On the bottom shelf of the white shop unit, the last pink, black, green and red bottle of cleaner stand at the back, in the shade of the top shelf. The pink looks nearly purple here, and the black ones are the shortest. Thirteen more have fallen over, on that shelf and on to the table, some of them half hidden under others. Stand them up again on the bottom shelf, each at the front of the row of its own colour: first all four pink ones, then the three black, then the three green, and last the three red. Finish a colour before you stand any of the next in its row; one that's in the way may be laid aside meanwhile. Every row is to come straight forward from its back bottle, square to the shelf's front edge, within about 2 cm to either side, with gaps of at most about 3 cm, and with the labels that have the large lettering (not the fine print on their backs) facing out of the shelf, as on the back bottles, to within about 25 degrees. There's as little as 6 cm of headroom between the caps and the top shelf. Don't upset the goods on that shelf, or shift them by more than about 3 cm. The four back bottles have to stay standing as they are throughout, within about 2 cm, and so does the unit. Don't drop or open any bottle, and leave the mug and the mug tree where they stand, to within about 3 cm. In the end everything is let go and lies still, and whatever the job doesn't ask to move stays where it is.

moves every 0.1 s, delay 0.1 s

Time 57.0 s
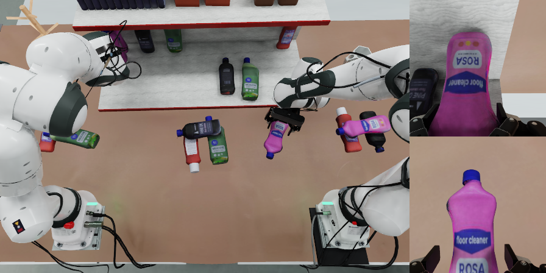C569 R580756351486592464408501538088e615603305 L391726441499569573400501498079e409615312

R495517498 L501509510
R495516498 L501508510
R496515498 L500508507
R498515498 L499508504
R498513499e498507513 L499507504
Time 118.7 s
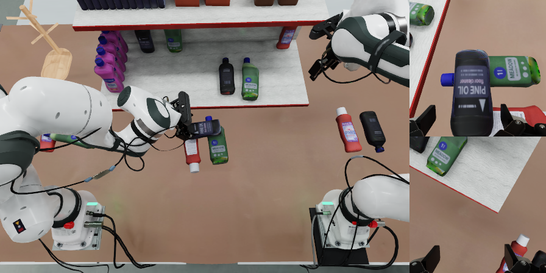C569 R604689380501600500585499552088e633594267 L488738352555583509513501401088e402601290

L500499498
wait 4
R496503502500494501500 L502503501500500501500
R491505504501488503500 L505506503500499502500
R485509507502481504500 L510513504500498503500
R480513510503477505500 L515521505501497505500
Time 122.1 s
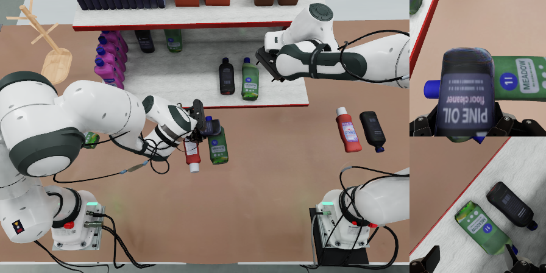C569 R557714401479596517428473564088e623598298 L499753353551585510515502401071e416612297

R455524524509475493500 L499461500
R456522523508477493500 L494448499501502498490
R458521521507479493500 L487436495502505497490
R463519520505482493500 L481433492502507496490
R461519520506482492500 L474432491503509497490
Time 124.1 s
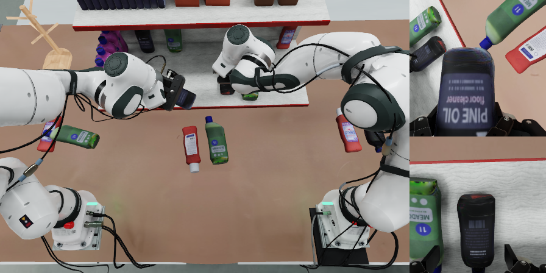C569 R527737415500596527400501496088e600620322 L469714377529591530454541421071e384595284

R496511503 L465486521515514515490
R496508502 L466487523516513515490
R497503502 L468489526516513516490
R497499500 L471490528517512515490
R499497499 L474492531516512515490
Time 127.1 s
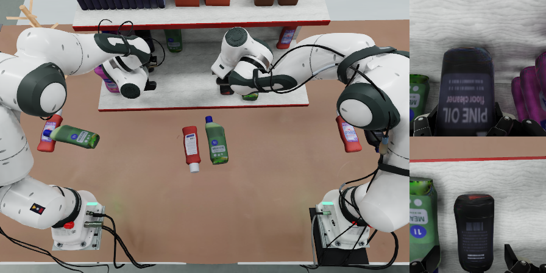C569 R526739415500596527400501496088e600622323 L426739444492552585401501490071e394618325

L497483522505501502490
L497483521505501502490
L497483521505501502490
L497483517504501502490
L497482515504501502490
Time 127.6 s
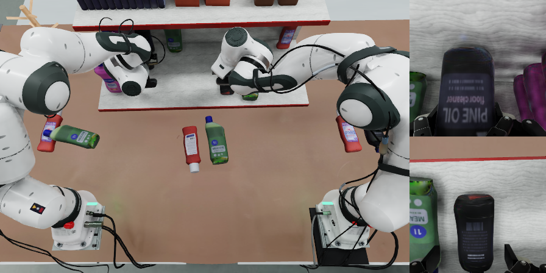C569 R526739415500596527400501496088e600622323 L426740449492550586401501489071e395620327

L497481512504501502490
L497480511504501502490
L497480510504501502490
L497480510504501502490
L497482508503501502490
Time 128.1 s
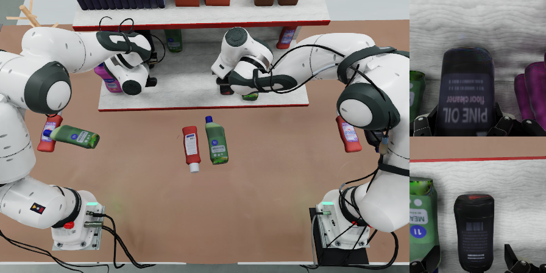C569 R526739415500596527400501496088e600622323 L426739450492550586401501490071e395621327

L499485505502501502490
L500489500
L502493497
L502495495
L500498495
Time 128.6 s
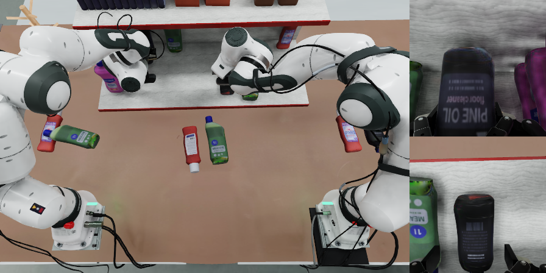C569 R526739415500596527400501496088e600622323 L426735453492547588400500491071e395620327

L498500495
L496502496
L496502497
L497501498
hold
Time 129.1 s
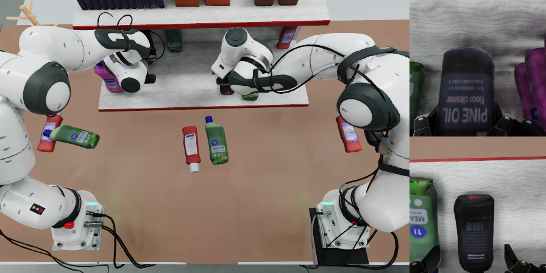C569 R526739415500596527400501496088e600622323 L425736452492548587400499491071e395620326

hold
hold
hold
hold
hold
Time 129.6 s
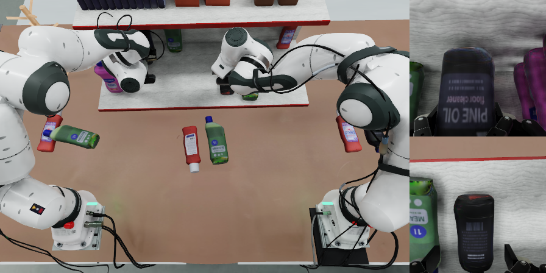C569 R526739415500596527400501496088e599622323 L425735452492548587400499491071e395620326

hold
R498505502 L500502507
R497510503501500501500 L500504514
R495518506 L500506519
R495526508 L500508523
R495530510501501500500 L500511525
R495530513 L501516526
R495527515503502500500 L502520523
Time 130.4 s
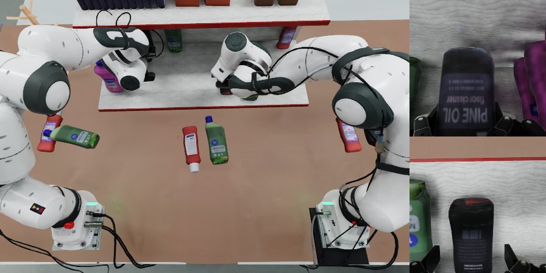C569 R525747416499596527400500496088e598625325 L424734455491546588400499490071e395621327

R495523515503502500500 L503522520
R495520514503501500500 L504522517
R495517512 L505520515
R495513510 L504518513
R495511510503501499500 L503516511
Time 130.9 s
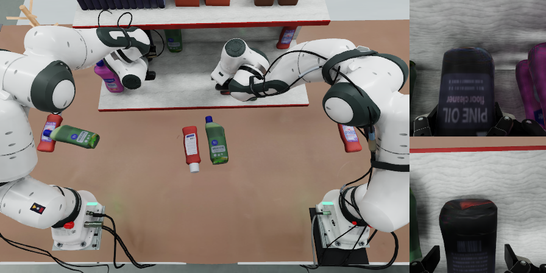C569 R525754418498596528400499496088e596630328 L424737458491547588401499490071e395623330

R499508509503501499500 L502514508
R502507508503501499500 L502513506
R502504507 L502512506
R501503506 L502512506
R500502504 L502512506499500499518
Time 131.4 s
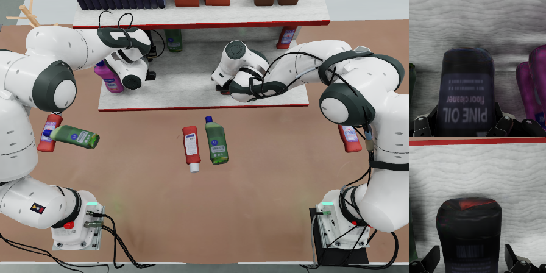C569 R525757420497596529400498496088e596632329 L424738458491547588401499490071e395624330

R499501504 L502512506499500499518
R499501504 L503511507499500499518
R499501504 L503509506499500499512
R499502503 L501512499
R498502503 L498514491496501499500
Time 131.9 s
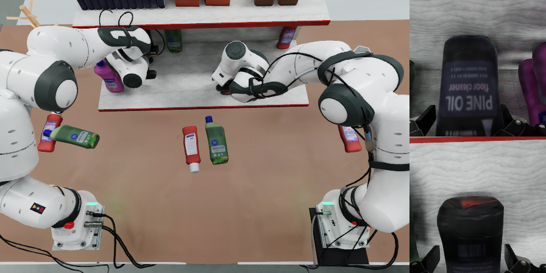C569 R526757420498595530400499497088e595632329 L425738460491546588400499490088e396625331

R498501502500500499460 L498512486496501499500
R499501503500500500460 L498508483495501499500
R500501502500500500460 L501500476497501499500
R501501501499500500460 L504493468
R501495501499500500460 L507483459502502504500
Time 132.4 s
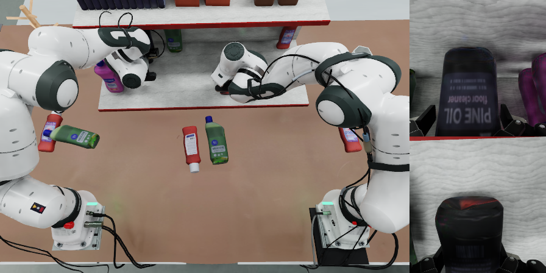C569 R525758421498595531400499497071e594633329 L425741458492550586400500491088e396625330

R501488501499500500460 L510474452506503508500
R501475501 L515468450511505514500
R501462500 L522465449514506519500
R501448496497505500490 L525467451514507520500
R502437489495510500490e518468485 L524469455513507519500
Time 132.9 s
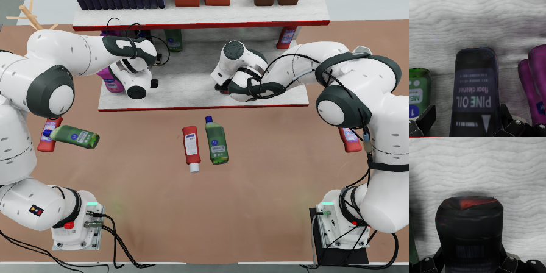C569 R525756422499595531400500497070e594632328 L431735448491541591401489495088e398620325

R503436483494512501490e518466484 L516474461511505517500
R502434476492516502490 L512474464510505517500
R504436472491519503490 L510474464510504519500
R505448475491517503490 L507477468508503516500
R504449474491519504490 L510475464509504517500
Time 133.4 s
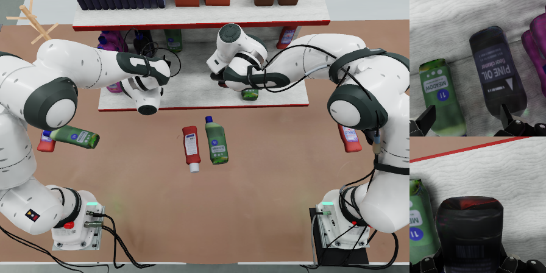C569 R525739419505597526401501515070e597625325 L442728439492526596405469501088e404616318

R503450473490521504490 L512474461510504518500
R503449471489523505490 L515471458510505520500
R501447470488525505490 L518470455510505521500
R500447470488525506490 L518469454510506522500
R500449470488525506490 L516468454510506522500
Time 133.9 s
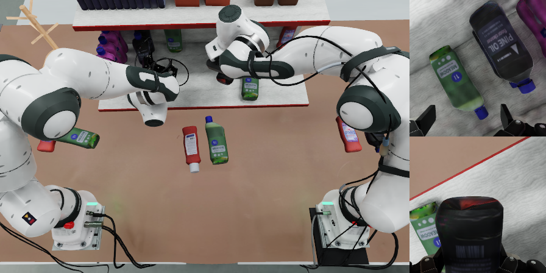C569 R526725411507599512411501546070e599620321 L453721429498512599415447504088e408614312

R499451471488525507490 L515468454510506521500
R499454472488525507490 L514468455510506521500
R499455473487525507490 L515468455509506520500
R500456474487525507490 L515468455509507520500
R499457474487525508490 L515468455509508519500
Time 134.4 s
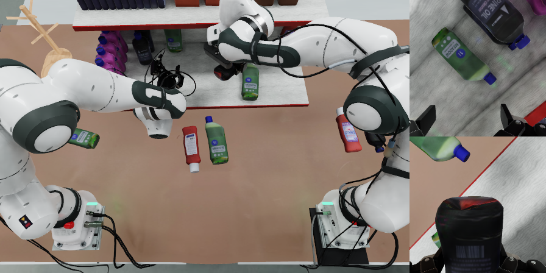C569 R526715405504600500428503570070e601618320 L463713419504503600429429505088e410612307

R499457474487524508490 L515468454509508519500
R498457474486524508490 L515468454510509518500
R498457474485524508490 L516468454510510518500
R497457474485524508490 L515468454510510517500
R497458475485523508490 L515468454509510517500
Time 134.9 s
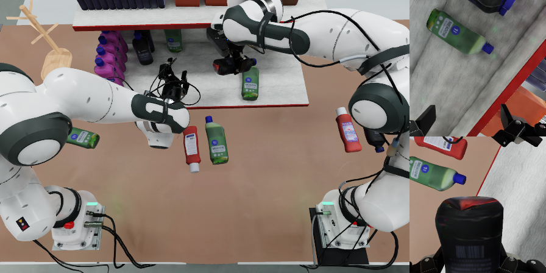C569 R526706400496599486454511588070e603616320 L473705408515495599446416504088e409608300

R496458475484523509490 L514468454509510516500
R496459475483523509490 L514467453509510516500
R495459475483523509490 L513467453510511515500
R495458475483522509490 L513468453510511514500
R494458475482522509490 L512469453510511513500
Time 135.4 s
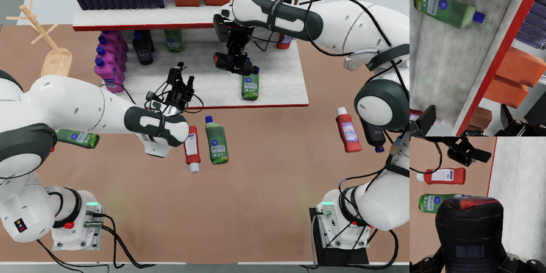C569 R524698395483595472481525595070e606615320 L484697396529490595463407502088e406604294

R494458475481521510490 L512469453510511512500
R494459475481521510490 L512469452510511511500
R494460475481520510490 L511470452509511511500
R494460475480520510490 L511470452509511510500
R493461473479520511490 L511471452509511510500
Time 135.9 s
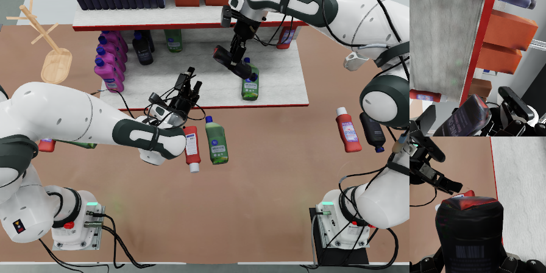C569 R521690392465585460507545589070e610614321 L495687382544485588476403496088e401600288

R493461473478519511490 L511473453508511509500
R492461473478518511490 L511474453508511509500
R492461474478518512490 L511474454508511508500
R491460475477517512490 L511474454508511507500
R491460475477516513490 L512474455508511507500
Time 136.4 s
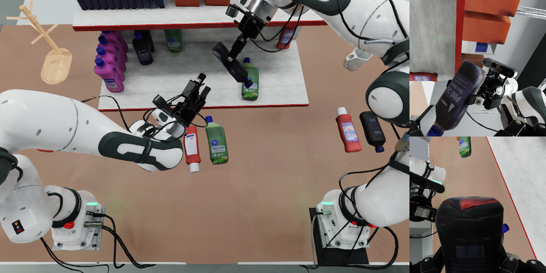C569 R518685388449571452520565573070e613613321 L503679370556482581482402490088e396598284

R491460475477515512490 L512474458508510506500
R494463478483511511490 L505480467506508505500
R495464479484510510490 L504485482504505504500
R495463479485509510490 L504490495502503503500
R495462480485508510490 L506492502502502503500
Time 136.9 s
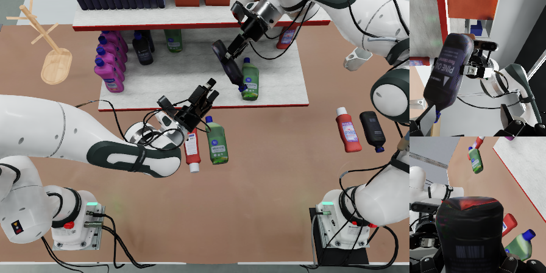C569 R516681386435555447525581554070e615612321 L511672361564479574485402485088e393596280

R497464481487507510490 L506493505502501502500
R497463481485507511490 L502496504
R497462481484508511490 L499500502
R498461481484508512490 L498504500
R499464484488506510490 L498505499500501503500
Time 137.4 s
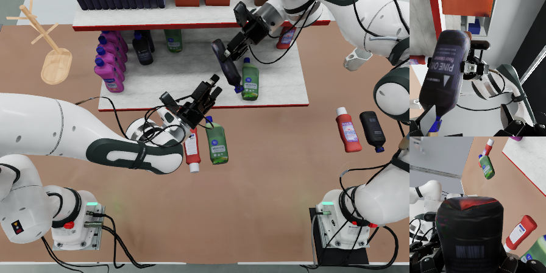C569 R514678384428542445523589538070e617612321 L513669362565478573485403484088e392596280

R500464484488506510490 L498505499500501503500
R499462484487506510490 L497505499
R499460483485507511490 L497503500
R500462484486506511490 L497502499
R501465485490505509490 L497501498
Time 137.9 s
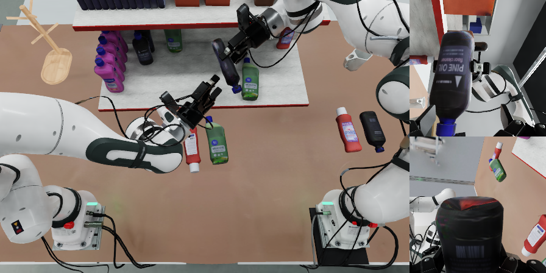C569 R513675382422530445519595524070e618612321 L513670363565479573487402484088e392596281

R502468487494503508490 L498500498
R501468488496503507490 L498500497
R501468489497502506490 L498500498
R501468489497502506490 L498500498
R502472490498502505490 L498499498
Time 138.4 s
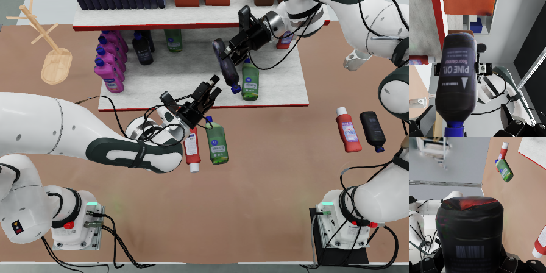C569 R513673381420523445516597518070e619611321 L513670363566480573487402484088e392596281

R503480493499502503490 L498499498
R502489496 L499498498
R501497498 L499497498
R499501501 L499497498
R497504503 L499497498
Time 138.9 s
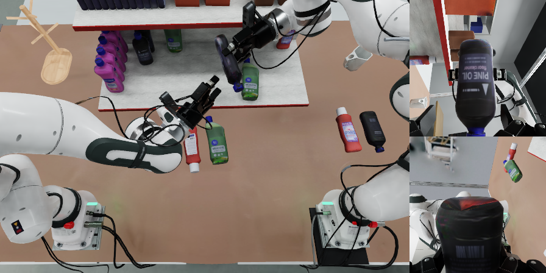C569 R514666378418520446513598516070e621607316 L513671363566480573488402484088e392596281

R497504504 L499497498
R497503505 L499497499
R497502505 L499498499
R497503505 L499499499
R497502505
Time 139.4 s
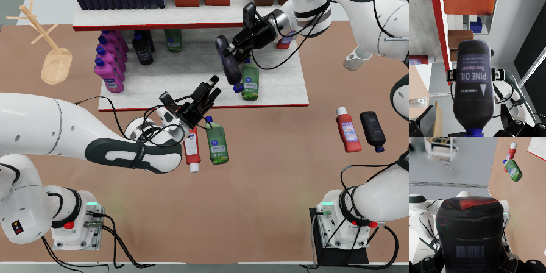C569 R514666377418520446513598516070e621607316 L513670362566480572487402484088e392596280

R497502504
R497501504
R497500503
R498499502
hold
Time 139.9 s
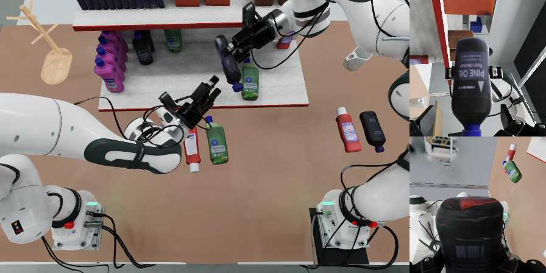C569 R513667379418520447513598516070e621608317 L512670362566480572487402484088e392596280

hold
R500500498
R500501498
R500501498
R501501498
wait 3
L502499505
L505498509499501501500
L510499516
L516500523498503502500
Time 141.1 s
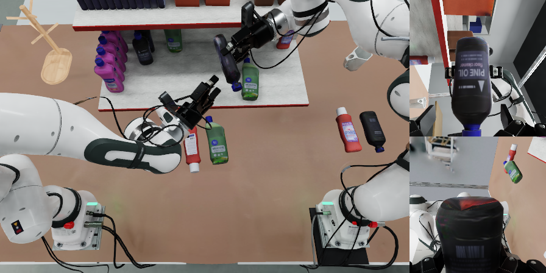C569 R513667379418520446513598516070e621608318 L512670363566479572487402484088e392596280

L521500526498503502500
L525501529497502502500
L526504528497501501500
L527506526497501501500
L523509521
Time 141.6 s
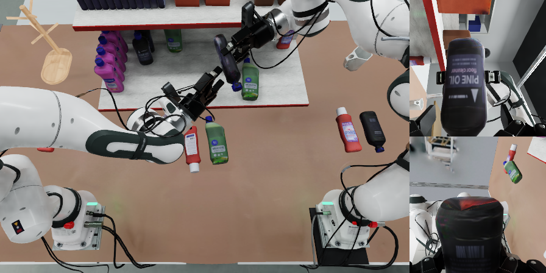C569 R513667379418520447513598516070e621608318 L516666369567479572487402483088e393597282

L522510520498501502500
L520510519498501502500
L517509517498501502500
L517508517498501502500
L516508517498501502500
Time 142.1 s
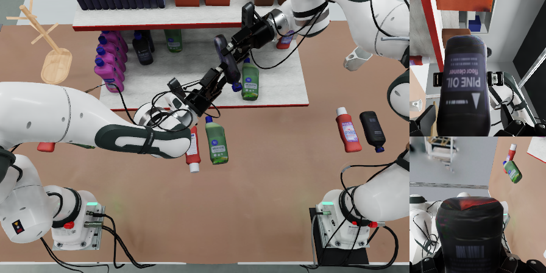C569 R513667379418520447513598516070e621608318 L519666372566479572487402484088e396598284

L515505515498501502500
L514503514498501502500
L513501512498501502500
L511503511498501502500
L510504511
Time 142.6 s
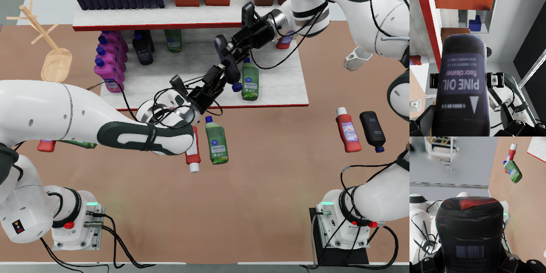C569 R513667379418520446513598516070e621608318 L521665373567479572487402484088e397598285

L510504511
L509504511
L509504510
L509504510
L509504509
L507505507
